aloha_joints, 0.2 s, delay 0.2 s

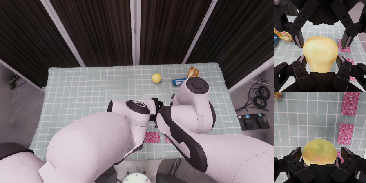R joints -6 -8 19 -151 4 143 45, 412 -164 148, 0 0 -100, -99 -15 0, 85. L joints -42 12 8 -139 -110 140 100, 408 -133 130, 14 -81 -58, -99 -17 0, 62. Camera 193 8 889, 41 3 -91, 7 -100 0
[-0.737, 0.204, 0.132, -2.434, -1.927, 2.443, 1.749, 0.73, -0.112, -0.143, 0.330, -2.643, 0.072, 2.504, 0.786, 1.00]

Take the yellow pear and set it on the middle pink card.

[-0.761, 0.196, 0.082, -2.477, -2.012, 2.454, 1.819, 0.26, -0.137, -0.311, 0.225, -2.558, 0.088, 2.246, 0.657, 1.00]
